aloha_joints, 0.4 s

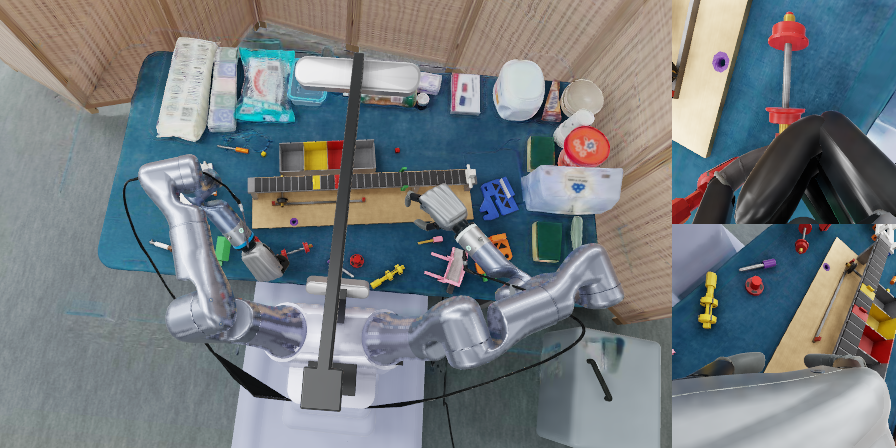R joints 30 -66 -1 -103 -99 66 -5, 319 -169 164, -7 61 -79, 75 55 36, 38, tips -13 96 122, -23 133 135, -28 81 85, -45 82 78, -63 85 73. L joints -74 -77 31 -78 155 62 45, 200 184 32, 39 -11 -91, -85 -43 -31, 9, tips -6 95 113, 14 111 143, 16 84 79, 34 89 74, 51 87 66. Camera -70 -10 1304, 29 3 -96, 9 -100 0
[-1.284, -1.339, 0.537, -1.358, 2.698, 1.081, 0.781, 0.09, -0.006, 0.095, 0.113, 0.014, 0.111, 0.143, 0.016, 0.084, 0.079, 0.034, 0.089, 0.074, 0.051, 0.087, 0.066, 0.517, -1.144, -0.023, -1.799, -1.726, 1.149, -0.083, 0.36, -0.013, 0.096, 0.122, -0.023, 0.133, 0.135, -0.028, 0.081, 0.085, -0.045, 0.082, 0.078, -0.063, 0.085, 0.073]

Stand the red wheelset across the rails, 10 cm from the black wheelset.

[-1.182, -1.306, 0.466, -1.403, 2.537, 1.086, 0.742, 0.00, -0.006, 0.095, 0.113, 0.014, 0.111, 0.143, 0.016, 0.084, 0.079, 0.034, 0.089, 0.074, 0.051, 0.087, 0.066, 0.517, -1.144, -0.023, -1.799, -1.726, 1.149, -0.083, 0.42, -0.013, 0.096, 0.122, -0.023, 0.133, 0.135, -0.028, 0.081, 0.085, -0.045, 0.082, 0.078, -0.063, 0.085, 0.073]
